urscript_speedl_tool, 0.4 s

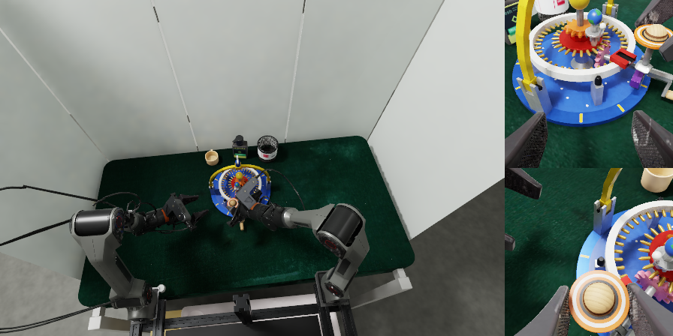R -81 928 427, -60 64 49, 63 0 78, 42. L -207 941 429, 74 42 53, 58 0 -81, 63. Camera 1051, -1 85 53, 100 1 0

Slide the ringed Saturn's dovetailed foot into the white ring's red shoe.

speedl(in_tool([0.000, -0.001, 0.000, 0.00, 0.00, 0.00]), a=5) # right
rq_move(175) # right
speedl(in_tool([0.000, 0.000, 0.000, 0.00, 0.00, 0.00]), a=5) # left
rq_move(89) # left
